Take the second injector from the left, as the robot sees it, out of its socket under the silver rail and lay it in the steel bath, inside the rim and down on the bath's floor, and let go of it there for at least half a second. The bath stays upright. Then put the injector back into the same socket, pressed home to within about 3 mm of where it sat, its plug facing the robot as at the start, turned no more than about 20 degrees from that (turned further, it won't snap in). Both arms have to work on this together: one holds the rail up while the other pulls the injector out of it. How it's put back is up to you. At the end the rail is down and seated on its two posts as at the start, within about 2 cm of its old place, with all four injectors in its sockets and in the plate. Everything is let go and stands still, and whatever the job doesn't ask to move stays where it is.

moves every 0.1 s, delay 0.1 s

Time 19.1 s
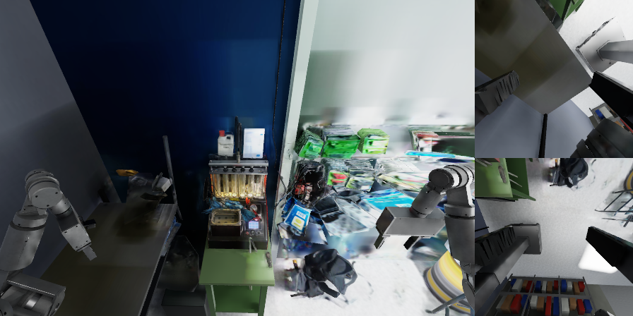C533 R632662355497600501600503497096e659647311 L368661357502600498572498430096e345648314 E500534

B522493501
B521493501
B521493500
B521493500
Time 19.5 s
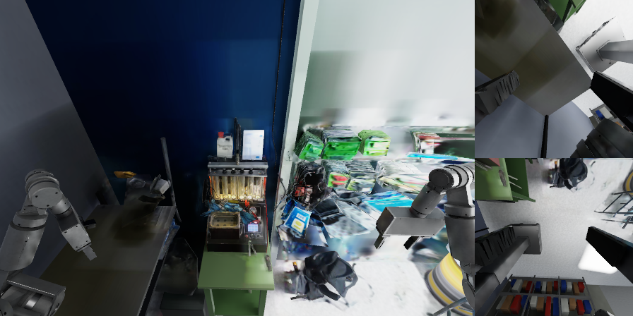C534 R634666357497600501600503498096e662651313 L370666357502600498572498431096e348652314 E500534

B521493501
B521493501
B522493500
B522493500
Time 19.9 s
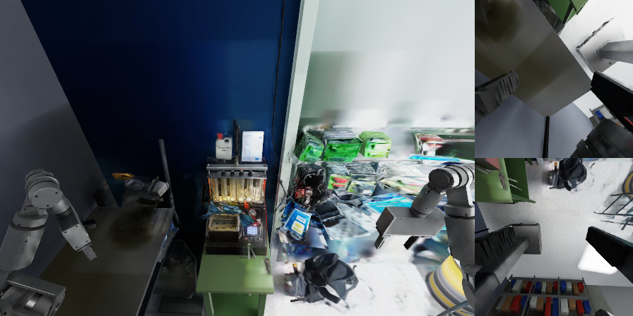C533 R631667358497600501600503498096e658652314 L366666357502600498573498431096e344653314 E500534

B522493500
B522493500
B521493501
B521493500
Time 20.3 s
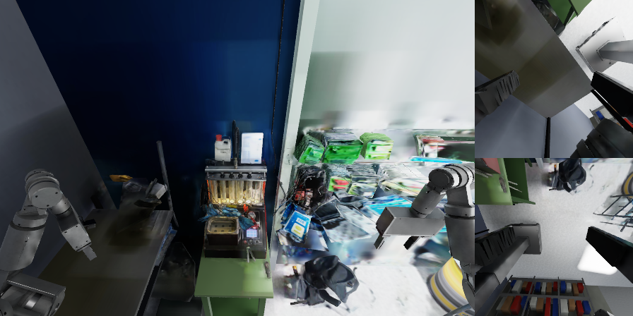C533 R633665353497600501600503494096e659650308 L368664362502600498570498428096e345651320 E500534

B521493500
B521493500
B521493500
B522493501
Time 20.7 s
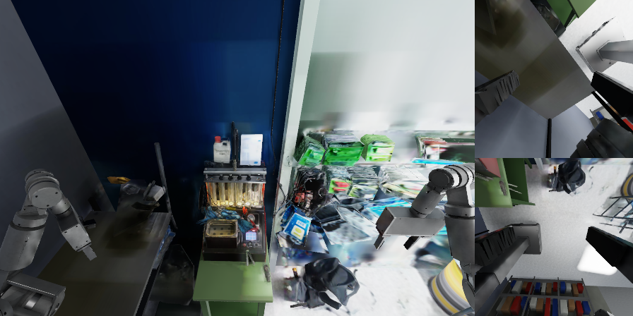C533 R634666358497600501600503497096e661651314 L369665359502600498572498431096e347652316 E500534

B522493501
B522493500
B522493500
B521493500
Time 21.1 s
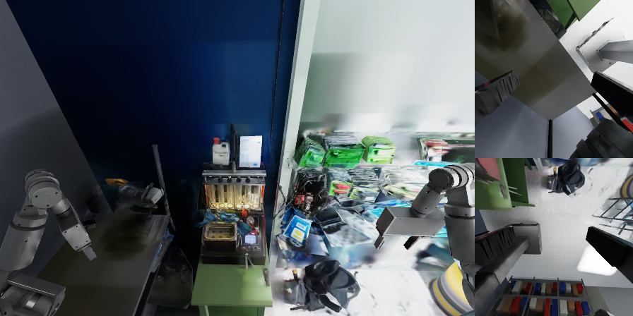C533 R635666358497600501600503497096e662651313 L371666359502600498572498430096e348652316 E500534

B521493500
B521493501
B521493500
B521493500
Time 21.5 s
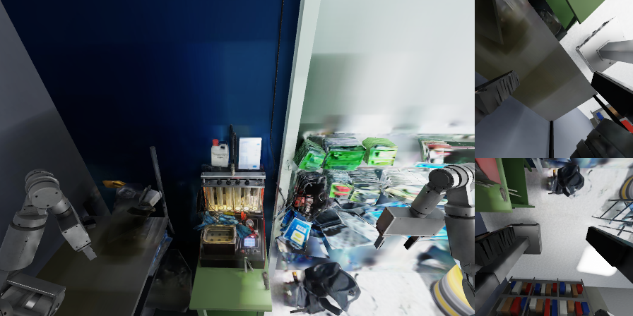C533 R632664354497600501600503497096e659649309 L368664354502600498572498431096e345650312 E500534

B522493501
B522493501
B522493500
B522493500
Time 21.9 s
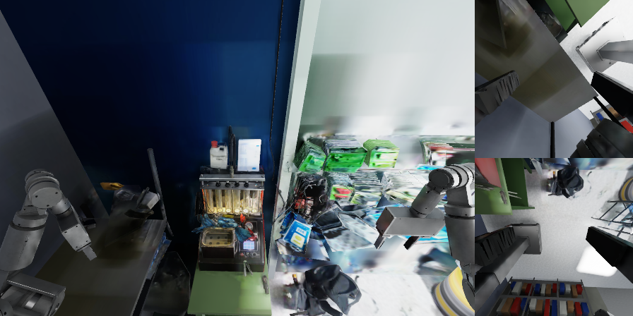C533 R631670359497600501600503498096e658655315 L366669358502600498572498431096e344656315 E500534

B521493501
B521493500
B521493500
B521493501
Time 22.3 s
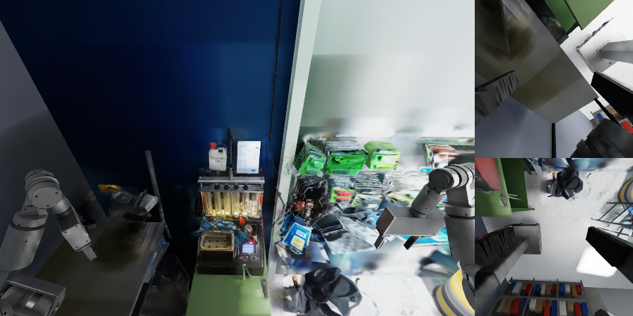C533 R634665363497600501600503498096e662649319 L370664361502600498573498431096e348650318 E500534

B521493500
B521493500
B521493500
B522493500
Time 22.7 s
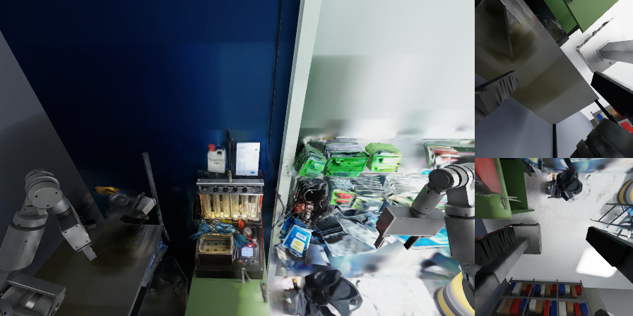C533 R634668357497600501600503498096e661653313 L369668356502600498572498431096e347654314 E500534

B522493501
B522493501
B522493500
B521493500
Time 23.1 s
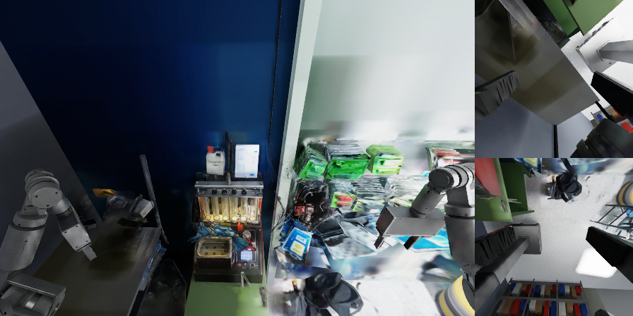C533 R631662356497600501600503497096e658647312 L367662358502600498572498430096e344648316 E500534

B521493500
B521493500
B521493501
B522493500
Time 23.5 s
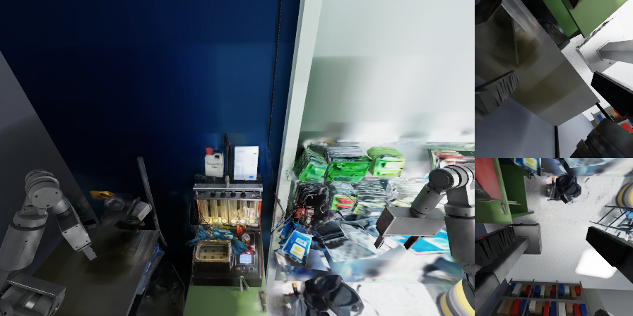C533 R632668356497600501600503497096e659653312 L367667356502600498572498431096e345653314 E500534

B522493500
B522493501
B522493501
B521493500
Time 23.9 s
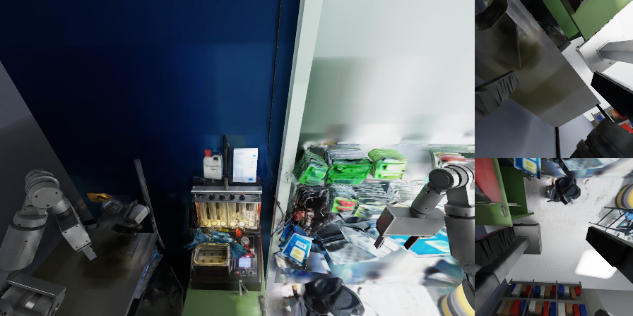C534 R629664356497600501600503498096e657649312 L365663356502600498572498431096e343650314 E500534

B521493500
B521493500
B521493501
B522493501
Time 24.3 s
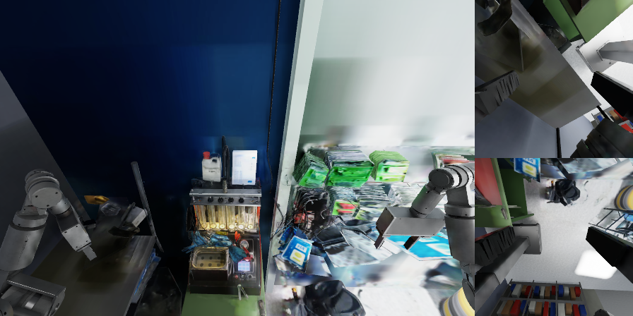C534 R629668355497600501600503497096e656653310 L364668355502600498572498431096e342654312 E500534

B522493500
B522493500
B522493500
B521493500
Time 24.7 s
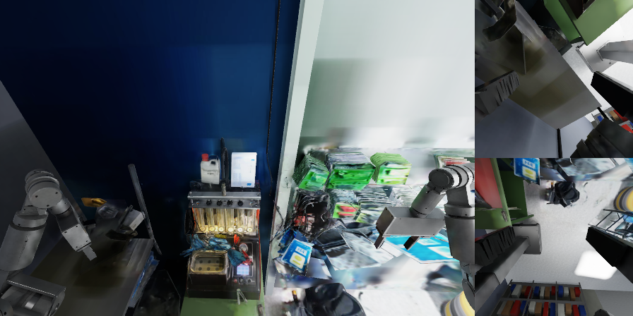C533 R629670359497600501600503497096e657655314 L365670361502600498572498430096e343656318 E500534

B521493500
B516494500
B511496500
B507497500
